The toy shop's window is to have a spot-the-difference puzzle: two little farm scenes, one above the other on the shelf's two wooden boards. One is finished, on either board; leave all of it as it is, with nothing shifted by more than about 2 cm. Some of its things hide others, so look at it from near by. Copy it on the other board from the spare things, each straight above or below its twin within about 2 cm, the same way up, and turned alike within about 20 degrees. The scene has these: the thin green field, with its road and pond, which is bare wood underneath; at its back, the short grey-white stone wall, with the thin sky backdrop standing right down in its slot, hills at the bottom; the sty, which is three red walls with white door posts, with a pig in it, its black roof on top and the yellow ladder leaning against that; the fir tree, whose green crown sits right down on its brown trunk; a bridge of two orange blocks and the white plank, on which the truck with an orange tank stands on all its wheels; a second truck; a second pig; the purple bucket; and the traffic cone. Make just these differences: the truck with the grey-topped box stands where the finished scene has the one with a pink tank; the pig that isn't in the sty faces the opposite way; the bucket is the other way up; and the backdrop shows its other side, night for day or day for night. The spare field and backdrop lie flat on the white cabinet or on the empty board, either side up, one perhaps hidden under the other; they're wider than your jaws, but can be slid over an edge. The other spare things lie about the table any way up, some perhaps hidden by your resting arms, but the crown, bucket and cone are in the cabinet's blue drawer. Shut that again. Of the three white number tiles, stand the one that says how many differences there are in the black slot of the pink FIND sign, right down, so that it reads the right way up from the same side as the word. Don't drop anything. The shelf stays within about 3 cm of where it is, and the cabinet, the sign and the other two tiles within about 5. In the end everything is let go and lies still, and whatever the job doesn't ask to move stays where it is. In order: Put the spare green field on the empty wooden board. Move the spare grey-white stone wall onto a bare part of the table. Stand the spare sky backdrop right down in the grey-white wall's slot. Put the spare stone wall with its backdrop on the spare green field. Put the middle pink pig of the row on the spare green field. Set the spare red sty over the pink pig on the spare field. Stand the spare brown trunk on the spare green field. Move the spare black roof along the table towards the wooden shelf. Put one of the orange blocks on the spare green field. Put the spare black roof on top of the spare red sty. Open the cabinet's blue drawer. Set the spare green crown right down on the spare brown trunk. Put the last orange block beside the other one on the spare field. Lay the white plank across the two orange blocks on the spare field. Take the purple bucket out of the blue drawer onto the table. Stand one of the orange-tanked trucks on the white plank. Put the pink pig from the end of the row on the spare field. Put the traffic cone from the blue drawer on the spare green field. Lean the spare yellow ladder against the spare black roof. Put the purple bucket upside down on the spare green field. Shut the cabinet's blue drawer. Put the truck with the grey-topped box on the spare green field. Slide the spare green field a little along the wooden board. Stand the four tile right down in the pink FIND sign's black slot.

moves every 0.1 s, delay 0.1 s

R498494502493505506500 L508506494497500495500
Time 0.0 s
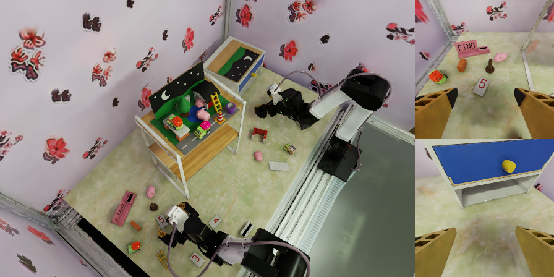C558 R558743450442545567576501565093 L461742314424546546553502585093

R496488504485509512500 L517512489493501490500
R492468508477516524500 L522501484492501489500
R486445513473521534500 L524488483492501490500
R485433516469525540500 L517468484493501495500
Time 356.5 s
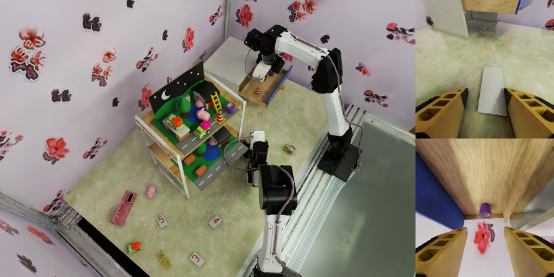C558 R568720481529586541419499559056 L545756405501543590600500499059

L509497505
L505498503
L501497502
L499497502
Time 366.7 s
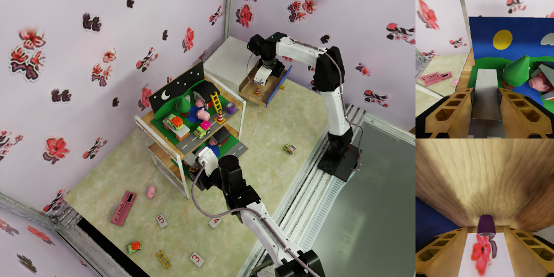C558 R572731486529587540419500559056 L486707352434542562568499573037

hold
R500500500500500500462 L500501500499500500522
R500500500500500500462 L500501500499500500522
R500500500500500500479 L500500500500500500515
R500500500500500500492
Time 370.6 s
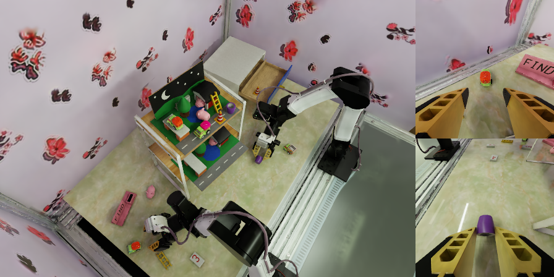C558 R550749378463560429412502548027 L443745297414537464462503592058

R494500495495498504490 L495495497501496504500
R494500495495498504490 L496496498501497503500
R496501495496499502490 L498496499500498502500
R497502497 L499498499
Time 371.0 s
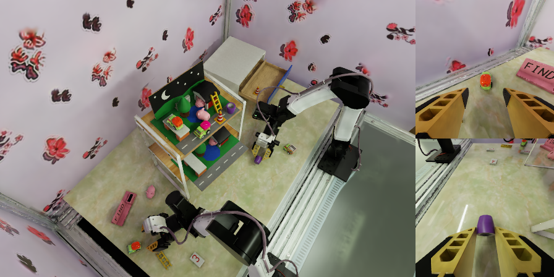C558 R548748378462557428412500547027 L441744297414535462460501592058

R499501498
R500501498
R501501499
hold
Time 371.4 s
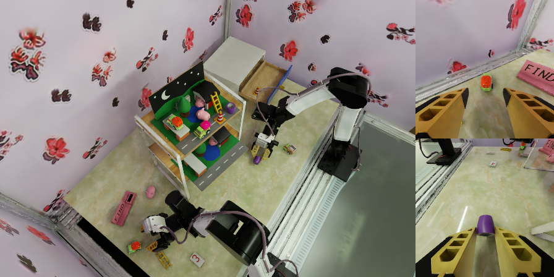C558 R548748377461556427412500547027 L441744296415534461459501591058

R501502499
R501502499
hold
hold
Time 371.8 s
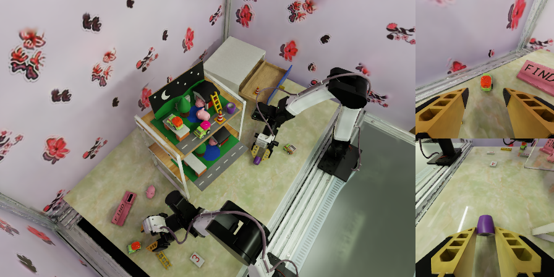C558 R548748377461556426412501547027 L441744296415534461459501591058

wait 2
R499503501501500501490 L495502500501501501500
R498505501 L490503500
R498509501 L482508497501502501500
R498512501 L476512496501503501500
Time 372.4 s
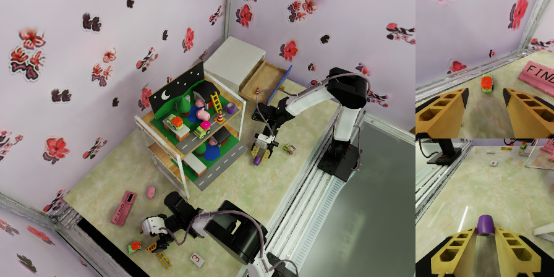C558 R548749377461556426412501547027 L440745295415534460457500590058

R499512500 L475515495501504500500
R499510500 L476516496500504499500
R499506501500500501490 L483511499500504499500
R498504501 L488507502500504500500
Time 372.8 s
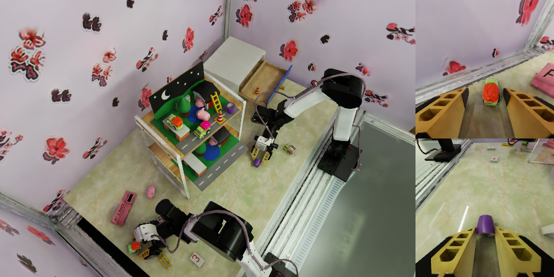C558 R548753377462556426412501547027 L433750291416534458455500589058

R499502501 L494503505500504500500
R499501501 L496501506500504499500
L497500506500504499500
L497500506500504499500
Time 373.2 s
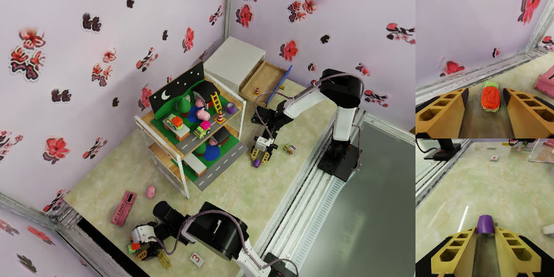C558 R548754377462555426412501547027 L431751290416533458455499589058

L498501505499504499500
L498501505499504499500
L499501504499504499500
L499501503500503499500
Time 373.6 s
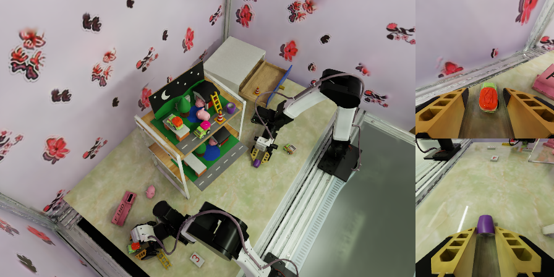C558 R548754377462555426412501547027 L431751291415534459457500590058

L500501502
hold
hold
hold
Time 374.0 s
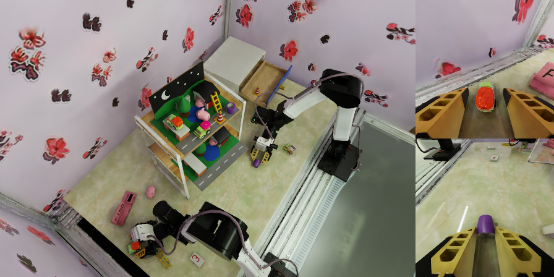C558 R548754377462555426412501547027 L430751292414534461459500591058

L501501498
L501501498
L501501499
L502501499
L502501499
L502501499
L502501499
L502501499
L502501499
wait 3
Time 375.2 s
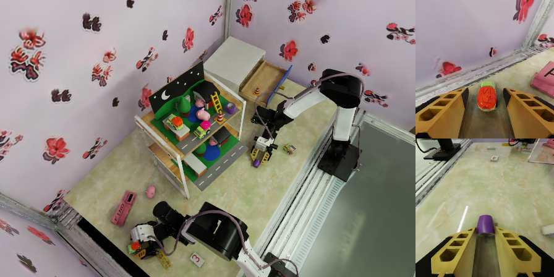C558 R548754377462555426412501547027 L431752291415534461459500591058

hold
R500500500500500499523 L500499501500500500460
R500500500500500499523 L500499501500500500460
R500499500500500500516 L500499500500500500478
R498498501 L500499500500500500493
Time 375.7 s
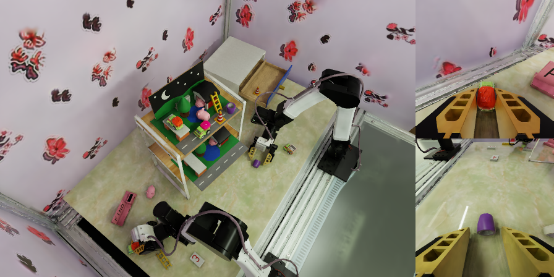C558 R548754377462555426412501547049 L431752291415534461459500591024

R498498501 L500499500500500500493
R498498501 L500499500500500500493
R499498501 L502495499499499498490
R499498501 L505491498498499495490
R499489504501499501500 L511484502497501492490
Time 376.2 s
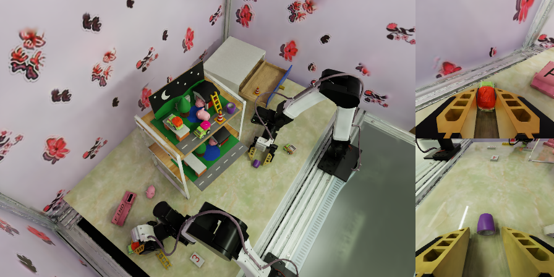C558 R548754377462555426412501547049 L431752291415535461459501591024

R499479507 L516478506496502489504
R503472510 L529478510494509482500
R506467513 L542485513491516475490
R510466516502501499500 L551484518491526471490
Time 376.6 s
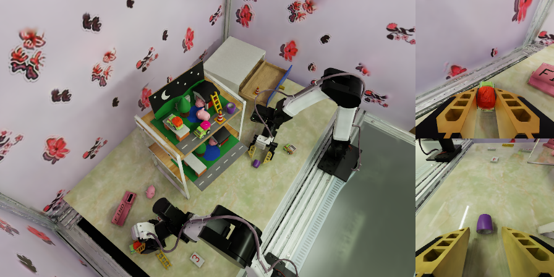C558 R548751378462556426411501546049 L435744292417541462462507592024

R511466518502502496500 L557483520490533469504
R507459525503508490500 L560479523491539472500
R505453531504514485500 L564476526493542476490
R503446542507523482500 L567475531494542483490
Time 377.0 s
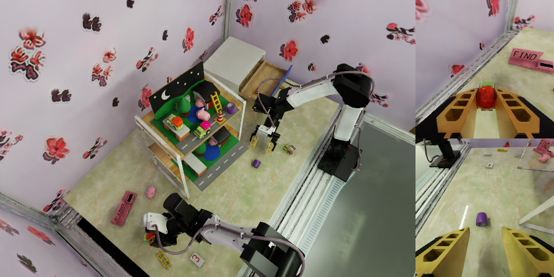C558 R548741385460558429413502550049 L449732298419556484492516598024

R504445549509530478500 L567474534495541488504
R508450559510539475500 L562462541498537496500
R511455566510545474500 L556450545501533502490
R517463573509551474495 L552445544504526506490
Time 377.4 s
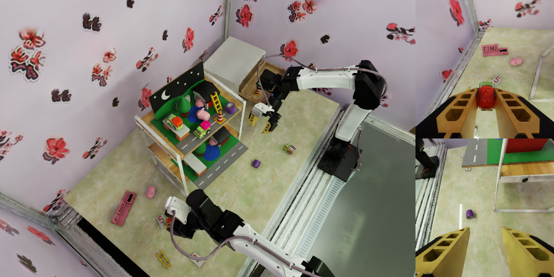C558 R545723400451569447431507572049 L467719309422560515530515594024

R520466577508555476495 L548439541508521508504
R518472585508559481495 L546430543515517511500
R514476592510561486500 L545424544520514513490
R513479595511563493500 L541434553523514511490
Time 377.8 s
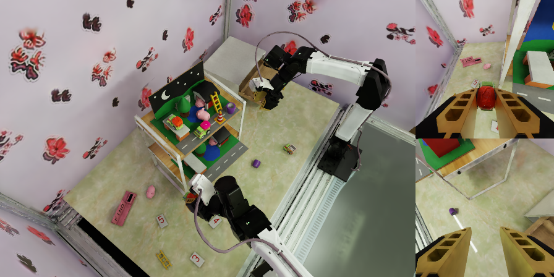C558 R547714424447582479478510597043 L484703324425551542554511584024

R512481597512563497500 L538445559524515508504
R508502588511556501500 L517478552518511505500
R504518580511549503500 L500504544512508504490
R503524555508534502500 L491524524505503501490
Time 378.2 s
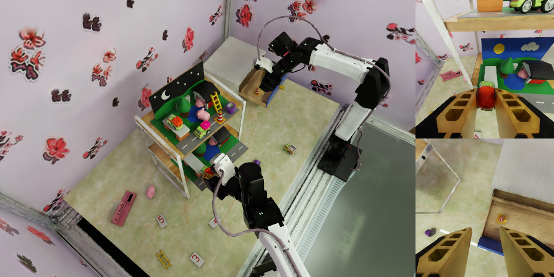C558 R550712447450586513532503595043 L495695341431539561567503574024

R504524535505523500500 L491537508498501499504
R500513523505513501500 L491503508503501501500
R497507517505508502500 L491473514509501504490
R497504515505506502500 L494473513507502504490
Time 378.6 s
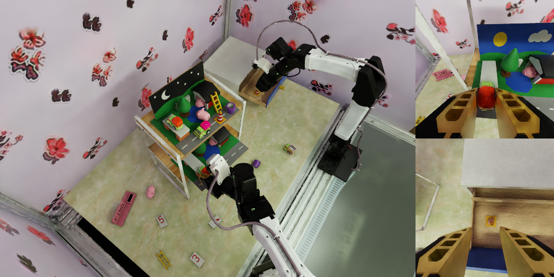C558 R551720453455586522549503587043 L492703344431540560567503574024

R498503514505505501500 L496474512507502503504
R499500514505505500500 L497475510507502503500
R499499513505504500500 L498477509506502503490
R500499513505504500500 L498477509506502503490
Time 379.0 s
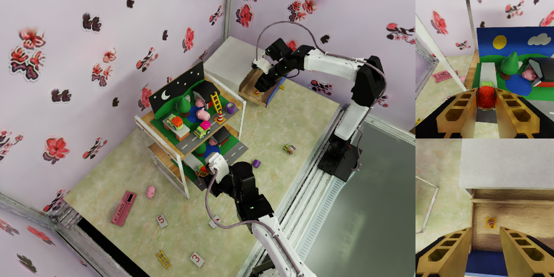C558 R551721454454586523550504587043 L492702345431539561567502574024

R500498513505504500500 L498477509506502503504
R499498511505504501500 L498480507506501503500
R500499509503503500500 L499489504504501502490
R500500505 L499496502
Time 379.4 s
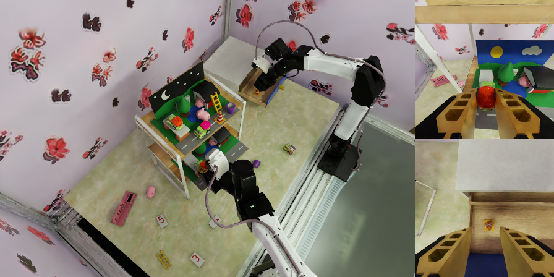C558 R550721456454585526552501586043 L491697347431535563568500574024

R501501502 L500500501500500500504
L500501500
L500501500499500500490
hold
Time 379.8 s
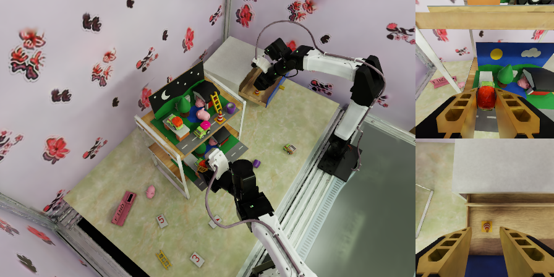C558 R550721457455585528553500585043 L491697347431534564568500573024

L501500500500500500504
hold
L501501500500500499490
L501500500
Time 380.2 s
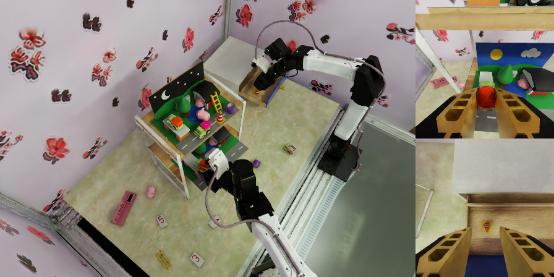C558 R550721457455585528553500585043 L491697347431534564568500573024

L498500503501501500504
L496500506502501501500
L491503511502501501490
L487504513502501502490
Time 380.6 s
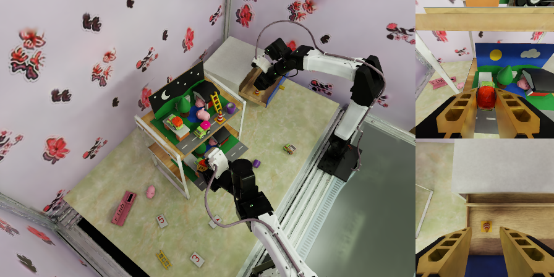C558 R550721457455585528553500585043 L491697348431533564568500573024

L485505513502501502504
L485504512502501502500
L489503509502501502490
L492503507
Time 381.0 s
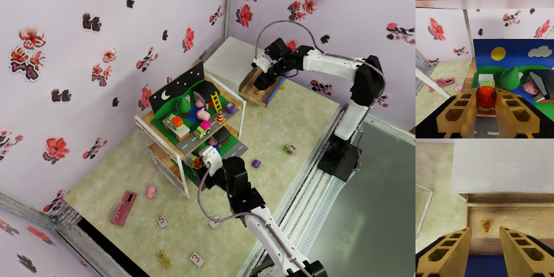C558 R550721457455585528553500585043 L486701351431534564568501573024

L495501504502500501504
L496502502
L497502501501500500490
L498502500
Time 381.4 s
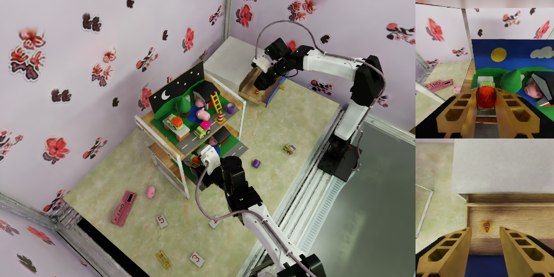C558 R550721457455585528553500585043 L485701353431533565569500573024

L498502500500500500504
L498502499
L498502499500499500490
L499502499
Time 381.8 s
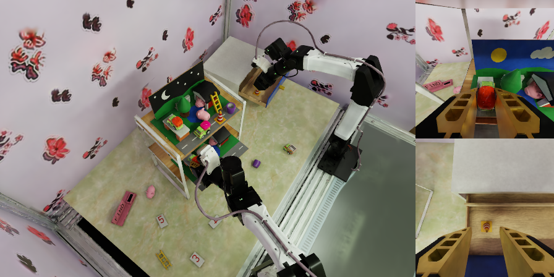C558 R550721457455585528553500585043 L485701353431533565569500573024

L499502500500500500504
L500503499
L500503499500500500490
L500503499
